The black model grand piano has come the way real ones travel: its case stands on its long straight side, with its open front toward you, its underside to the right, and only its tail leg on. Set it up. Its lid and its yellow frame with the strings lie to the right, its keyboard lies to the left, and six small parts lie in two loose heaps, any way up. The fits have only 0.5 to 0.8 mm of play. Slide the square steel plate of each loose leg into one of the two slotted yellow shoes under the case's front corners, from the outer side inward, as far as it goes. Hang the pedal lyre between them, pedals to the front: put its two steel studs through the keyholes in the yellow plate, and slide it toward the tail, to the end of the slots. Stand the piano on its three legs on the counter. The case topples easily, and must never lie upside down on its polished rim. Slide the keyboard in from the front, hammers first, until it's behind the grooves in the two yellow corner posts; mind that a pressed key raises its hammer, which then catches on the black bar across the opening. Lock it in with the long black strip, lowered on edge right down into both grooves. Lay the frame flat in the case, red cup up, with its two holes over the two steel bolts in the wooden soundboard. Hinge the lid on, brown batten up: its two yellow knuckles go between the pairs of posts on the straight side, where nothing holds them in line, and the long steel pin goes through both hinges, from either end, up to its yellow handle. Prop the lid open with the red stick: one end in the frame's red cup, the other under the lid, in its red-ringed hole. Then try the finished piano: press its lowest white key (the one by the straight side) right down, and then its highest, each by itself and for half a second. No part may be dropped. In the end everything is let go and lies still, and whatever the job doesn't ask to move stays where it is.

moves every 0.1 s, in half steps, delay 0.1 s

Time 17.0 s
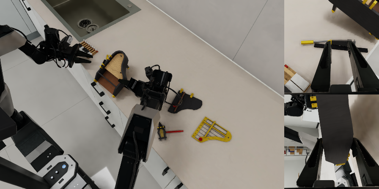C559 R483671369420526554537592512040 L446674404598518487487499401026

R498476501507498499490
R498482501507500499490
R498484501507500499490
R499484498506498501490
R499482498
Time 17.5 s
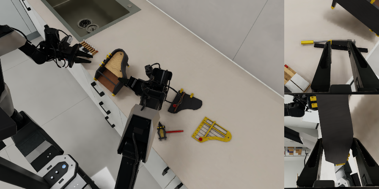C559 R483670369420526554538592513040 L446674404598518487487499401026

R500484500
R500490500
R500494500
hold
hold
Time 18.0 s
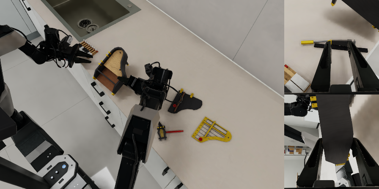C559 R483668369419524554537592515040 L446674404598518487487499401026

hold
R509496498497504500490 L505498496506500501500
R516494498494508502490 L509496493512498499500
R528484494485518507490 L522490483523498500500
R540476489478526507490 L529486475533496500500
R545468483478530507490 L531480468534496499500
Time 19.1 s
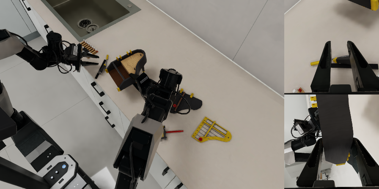C559 R497658364439531573521595476040 L457669397598520505496545411026

R529476482489524509490 L521474466534494499500
R520482487495514506490 L523478464536494500500
R511494494497508502490 L527476464536496500500
R506502498 L529474465534496499500
R503502500 L530476467534494499500
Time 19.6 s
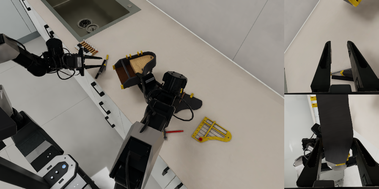C559 R501654362446533577513594469040 L463664391597518518500570429026

L531478466536494500500
L535478463536494500500
L537478463533492500500
L538482461533492500500
L538482461533492500500
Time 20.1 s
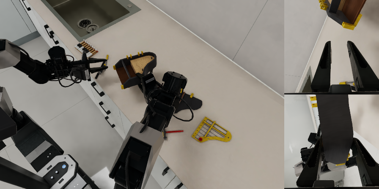C559 R502654362447533578513594469040 L471658384594511532505589454026

L534482459528492501500
L528484461524492502500
L520486467518496501500
L514490472516496501500
L510492477513496500500
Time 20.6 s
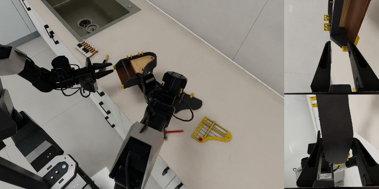C559 R502654362447533578513594469040 L476655377591505540506596474026

L510492477510498500500
L509492483508496501500
L508494484508496501500
L506496488
L505498486506498501500
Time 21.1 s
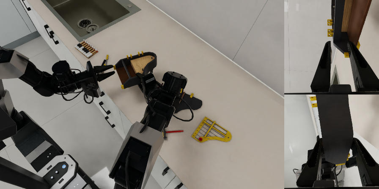C559 R502654362447533578513594469040 L478654373590503543506598481026

L505494486508496501500
L505496486
L502498493
hold
hold
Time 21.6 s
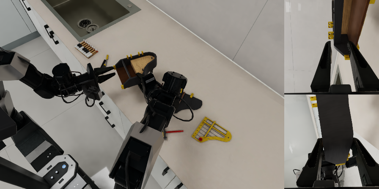C559 R502654362447533578513594469040 L478654371589502545506599484026

hold
L509500505
L520502513
L532506521
L537508525497498500500
L534506524
L521504514
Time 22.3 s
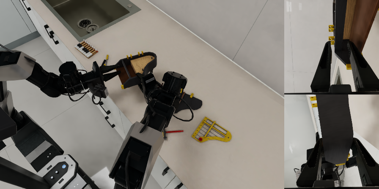C559 R502654362447533578513594469040 L485654375589501545507598484026

L515500513
L516502511
L517502512
L516504511
L513502510
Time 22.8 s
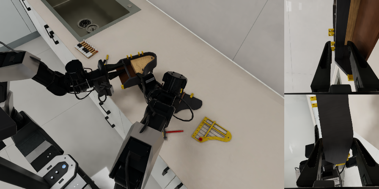C559 R502654362447533578513594469040 L489654377589501545507598484026

L513502510
L513502510
L509502508
L504502505
hold
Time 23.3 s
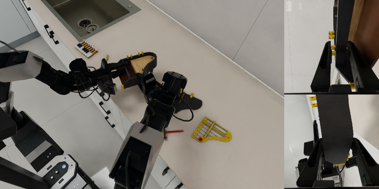C559 R502654362447533578513594468040 L492654378589501545507598484026

L500502503
L500502503
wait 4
L500502500500500500474
L500502500500500500474
L500500500502500499486
L500500500502500499487
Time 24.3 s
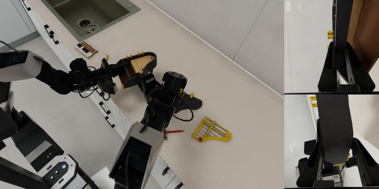C559 R502654362447533578513594469040 L492654378589501545507598484014

L500500500500500500487
hold
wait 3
R500500500500500500520
R500500500500500500520
R500502500500500500518
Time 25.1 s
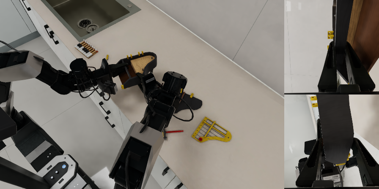C559 R501654362447533578513594469057 L492656378589503545506598483014

R503506500 L498496501
R503506500 L500494500
R501506502 L500494500
R501504502 L500494500
R505502494 L500494500
R511498484 L500494500
R517492477 L500494500
R519490475 L500494500
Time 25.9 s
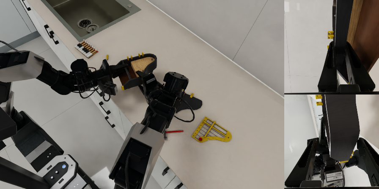C559 R503653360447533578513594470060 L492656378589503545505598483014

R516490478 L500494500
R512494483 L500494500
R509496485 L500496500
R507496489 L500496500
R507496489
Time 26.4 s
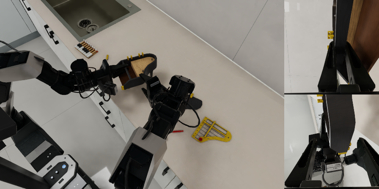C559 R506651356447533578513594469060 L492656378589503545505598483014

R509496488
R510496487
R508496491
R504498495
hold
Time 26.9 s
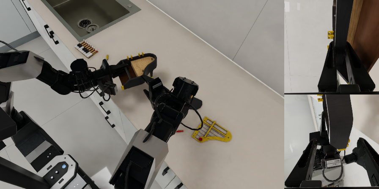C559 R507650354447533578513594470060 L492655378589503545506598483014

hold
hold
hold
R501502502499500496490
R502500503497500490490
R510490503497500477494
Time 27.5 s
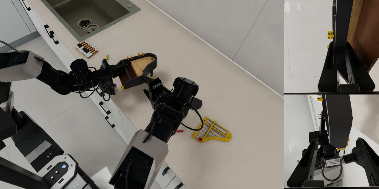C559 R508650353448535578516594469051 L492655378589502545506598483014

R513484500497500467500
R512492496497500464500
R509502493496498465500
R509516488493496468500
R506522488494494469500
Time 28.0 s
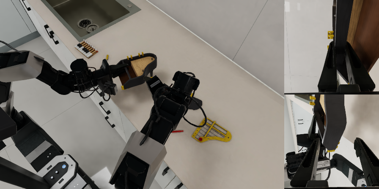C559 R511649351461551577544584467051 L492655378589502545506598483014

R507530487492494471500
R508532484491492469500
R508532481491490469500
R508532481490490470500
R507530479488490469500
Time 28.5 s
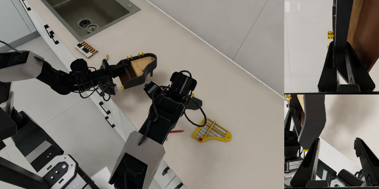C559 R515657348472565571567566466051 L492655378589502545506598483014

R506528478487488470500
R505526474487486470500
R508526474487484470500
R508524471485484471500
R508524471484484472500
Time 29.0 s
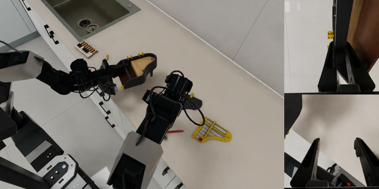C559 R518663342484579560586541469051 L492655378589502545506598483014

R507522469484482472500
R507520469484480472500
R507518467482480473500
R509518465482478473500
R509518465480476475500
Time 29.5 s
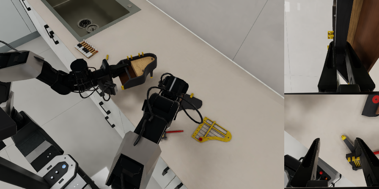C559 R521668334496589546597514481051 L492655378589502545506598483014

R507516464479478476500
R507514464480478477500
R507510469483478481500
R503508475486484485500
R503506480489488489500
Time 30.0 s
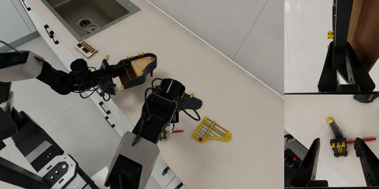C559 R524671326506594533600494498051 L492655378589502545506598483014

R501504482488488491500
R502504483488488491500
R503504485491488492500
R501502489492492493500
R501502489492492493500
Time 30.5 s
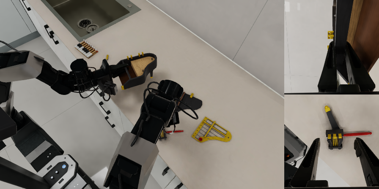C559 R525672322510596526599487507051 L492655378589502545506598483014

R501502489492490493500
R499502493495494496500
R499500496
hold
hold
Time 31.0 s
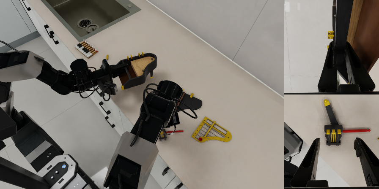C559 R525673321512597523598485511051 L492655378589502545506598483014

hold
R500514500
R502526503
R502534503
R502534503
R501530502
R501524502
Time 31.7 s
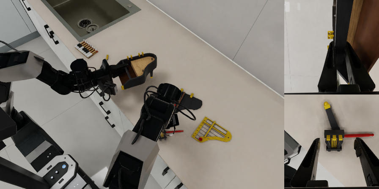C559 R525679322512597523598485512051 L492655378589502545506598483014

R500520500
R501518502
R500516500
R501516502
R501518502
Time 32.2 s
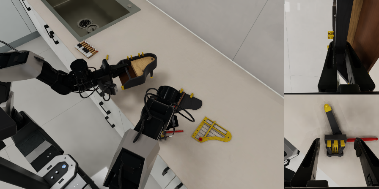C559 R525682322512596523598485512051 L492655378589502545506598483014

R501514502
R500508500
R500504500
hold
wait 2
R500502500498500501460
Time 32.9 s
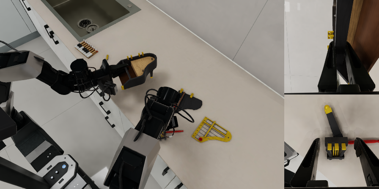C559 R525683322512597523598485512051 L492655378589502545506598483014

R500502500500500500460
R500502500500500500463
R500500500500500500467
R500500500500500500467
R500500500500500500467
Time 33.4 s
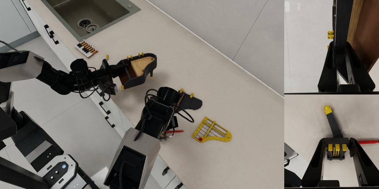C559 R525684322512597523598485512033 L492655378589502545506598483014

R498482501
R498462501
R500452503
R501450504
R501468504
R501486504
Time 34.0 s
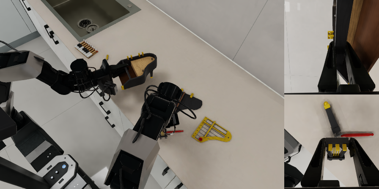C559 R525675322512597523598485512033 L492655378589502545506598483014

hold
hold
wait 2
R498492501503504498490 L500498500496498498490
R500486503505510496490 L497496500492498496490
R498474507511518494490 L497500502481494495490
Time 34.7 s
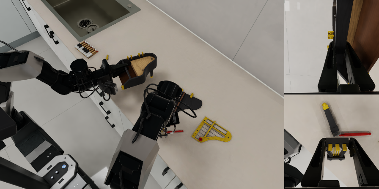C559 R525675322513597522598484509033 L492655378589502546507598481014

R495464509517524492490 L495504506471492495490
R494456512523528490490 L495502506467492493490
R494456512524528492490 L494500505467490490490
R494466515524526494490 L492498506469488489490
R496474521524526494490 L492502503468488492490
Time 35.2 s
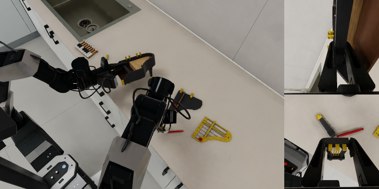C559 R525666326526590533596479481033 L490656381585509552517588456014

R496488528520524497490 L492502503468488492490
R497496532519522498490 L491498505469488489490
R499504538520522500490 L489498506470486488490
R499508541522520498490 L489500506470486488490
R498510540520520500490 L490500503470486488490
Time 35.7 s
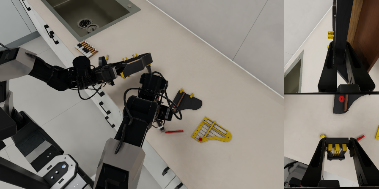C559 R525664334537582544589483457033 L488657383579517558532570436014

R497512538520520503490 L488498504471486489490
R497510538521520501490 L487496503473486488490
R494510538521520501490 L488496504476486488490
R491508537522518503490 L491498502484490492490
R493508536524518504490 L494500499489494496490
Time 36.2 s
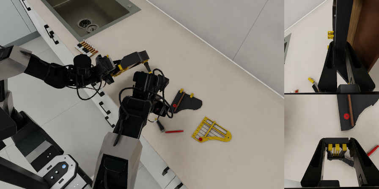C559 R524666344544574551579495439033 L485656384574522563546552428014

R492508532524520504490 L496500498493496498490
R489508531522518506490
R486506531523516507490
R489506531526518508490
R486506528526518508490
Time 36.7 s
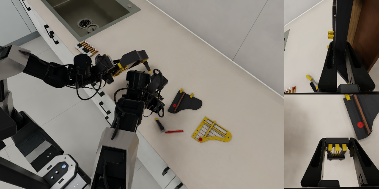C559 R522666352550564559567515427033 L484656384573523564548549427014

R485506527526516508490
R484504525526516508490
R486504524525516509490
R484504522526516510490
R483504521529516511490
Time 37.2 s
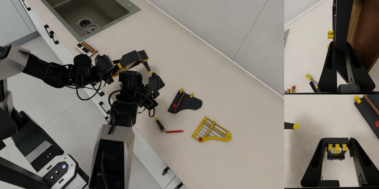C559 R519666358555553564553538424033 L484656384573523564548549427014

R481504517527514512490
R481504517527512512490
R482502516527514512490
R480504513528514514490
R477504513528512514490
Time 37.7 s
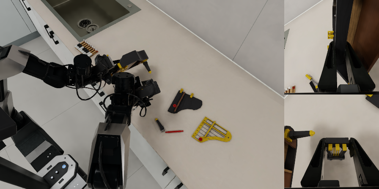C559 R515666362558542569537562431033 L484656384573523564548549427014

R479502512528512514490
R479502509529512515490
R479502509529510515490
R479502506529510515490
R478502504529510515490
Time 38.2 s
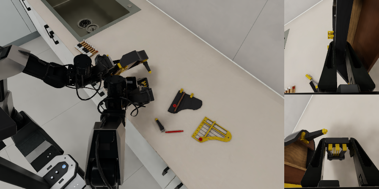C559 R510665365561531573521582447033 L484656384573523564548549427014

R478502502529510518490
R477502500529510518490
R479500499529508518490
R476502498529508518490
R479502496530508520490
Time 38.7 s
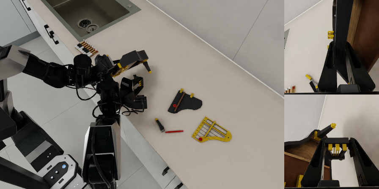C559 R505664365564522574502596471033 L484656384573523564548549427014

R476502496530506520490
R479502493530508520490
R478500492530508520490
R480502490530506520490
R479502489530504520490
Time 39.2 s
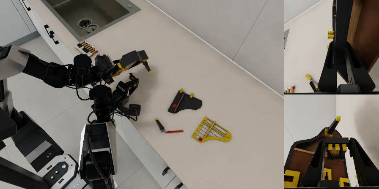C559 R501663363566512574483599499033 L484656384573523564548549427014

R480502487530504520490
R483502488526504518490
R488502491518502514490
R490502490517502512490
R490500490518504514490
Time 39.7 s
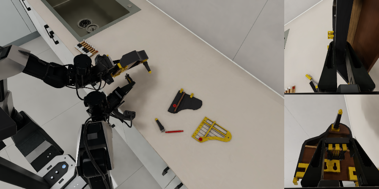C559 R497663361567506574469593521033 L484656384573523564548549427014

R488502491517502512490
R489502493513500510490
R494502492511502507490
R496500495505502504490
hold
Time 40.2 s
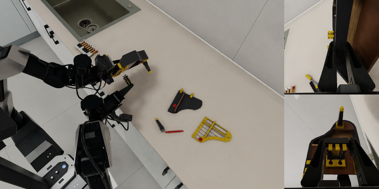C559 R495663359568503573463587531033 L484656384573523564548549427014

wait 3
R498498504
R495496509500500503490
R493496511
R491490512
R493492511501500502490
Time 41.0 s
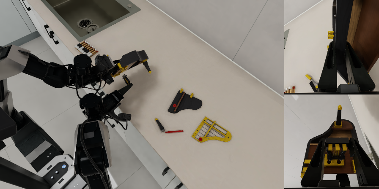C559 R494663361568505573462587530033 L484656384573523564548549427014

R496494508
R498498504
hold
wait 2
R500496503501500502490
R500492503502500503490
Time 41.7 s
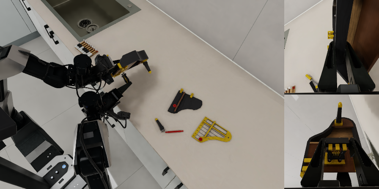C559 R494662362568505573461587531033 L484656384573523564548549427014

R498492504
R496496505
R493496508
R493492511
R493494508
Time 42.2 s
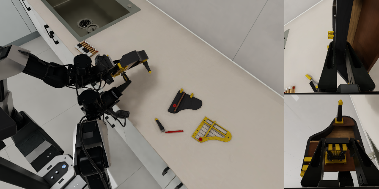C559 R493661363568505573460586531033 L484656384573523564548549427014

R496496505
R496498505
R498498504
hold
hold
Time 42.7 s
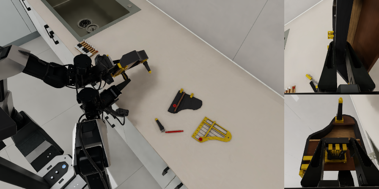C559 R492661364568505573460586531033 L484656384573523564548549427014

hold
R501498502
R505500504
R509502508
R513502510
R511502507
R511502504 L502502496
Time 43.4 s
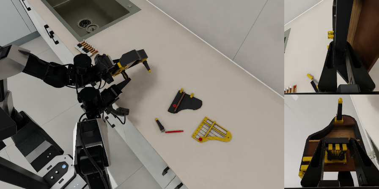C559 R493661365568505573460586531033 L484656385572523565549549428014

R508502504
R505502504
R504500502
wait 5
R501500502500500500514
R501500502500500500514
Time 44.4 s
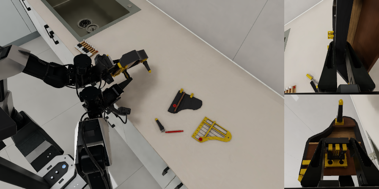C559 R494661366568505573460586531034 L484656384573523565549549428014

R500500500500502500512
L496500505
L498500507
L499498506
hold
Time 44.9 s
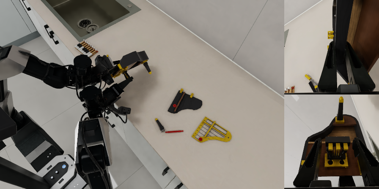C559 R494661366568505573460586532046 L485656383573523564548549427014

R491500489
R483498481
R477496480
R482494483
R487494487
